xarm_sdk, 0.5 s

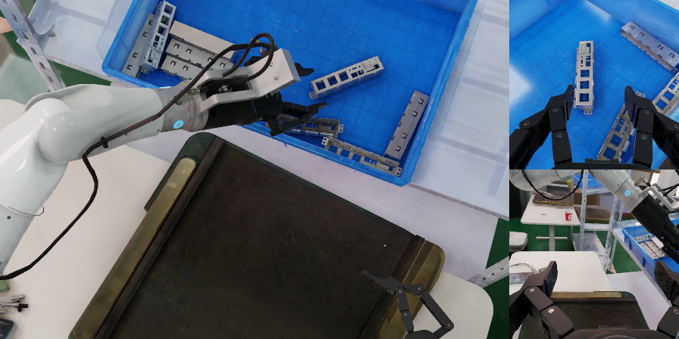R 392 -72 530, 23 97 -11, 97 -22 14, 99. L 725 76 413, 68 -53 -51, -70 -68 -22, 54. Camera 223 -41 1285, 36 16 -92, 40 -92 0
right.set_servo_cartesian([392.0, -71.7, 529.9, 127.4, -79.8, 129.5])
right.set_gripper_position(850)
left.set_servo_cartesian([725.0, 76.0, 413.4, -157.1, -56.2, -64.9])
left.set_gripper_position(463)

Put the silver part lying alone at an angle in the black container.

left.set_servo_cartesian([747.8, 74.9, 408.2, -156.2, -54.8, -63.2])
left.set_gripper_position(447)
